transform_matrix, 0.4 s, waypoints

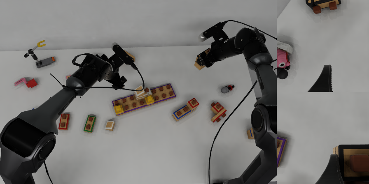R 472 -286 150, 37 23 -90, 54 -84 1, 63. L 435 65 121, 43 -15 -89, -75 -61 -25, 73. Camera 5 1 853, 43 -3 -90, -6 -100 1
right matrix: 0.755 0.539 0.373 0.472 0.487 -0.842 0.230 -0.286 0.438 0.008 -0.899 0.150; gripper: 0.063
left matrix: 0.508 -0.748 0.427 0.435 -0.776 -0.613 -0.151 0.065 0.375 -0.255 -0.891 0.121; gripper: 0.073

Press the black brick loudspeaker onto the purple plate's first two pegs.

right matrix: 0.806 0.398 0.438 0.429 0.367 -0.917 0.159 -0.223 0.465 0.032 -0.885 0.168; gripper: 0.052
left matrix: 0.499 -0.591 0.634 0.475 -0.663 -0.731 -0.161 0.093 0.559 -0.340 -0.757 0.129; gripper: 0.079
